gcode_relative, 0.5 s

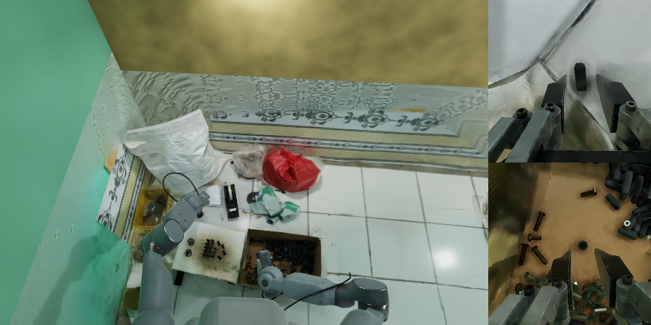R 356 -65 64, 37 7 -93, 18 -98 0, 22. L 614 278 20, 24 5 -97, -67 -71 -21, 27. Camera 53 -2 1568, 49 3 -87, 5 -100 0

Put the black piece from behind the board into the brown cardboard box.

T1 G91 G1 X0.0 Y0.0 Z0.0 A0.0 B0.0 C0.0 S22.7
T2 G91 G1 X0.8 Y0.5 Z-6.8 A0.0 B0.0 C0.0 S26.8
